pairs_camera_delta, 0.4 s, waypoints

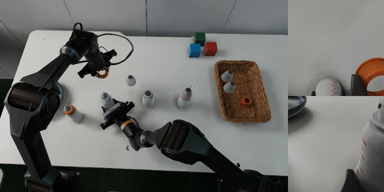R -152 40 895, -60 -56 57, 77 -58 25, 51. L -174 -100 842, 5 32 95, 81 -57 15, 38. Camera 858, -2 -41 -91

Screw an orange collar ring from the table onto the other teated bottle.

R: position x=+0 y=+0 z=+0 grip=-21 | L: position x=+25 y=+41 z=-72 rotation rx=-1.6 ry=-10.0 rz=-34.9 grip=-5
